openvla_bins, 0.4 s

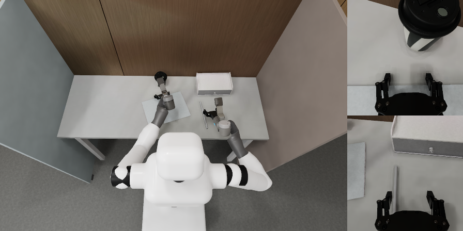R 243 -35 1342, -12 -42 90, 99 -13 8, 71. L -87 -152 1463, -23 -29 93, 95 -28 15, 72. Camera 1250, 1 -45 -89

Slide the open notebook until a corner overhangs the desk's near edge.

128 128 128 128 128 128 255 135 158 112 128 132 133 255
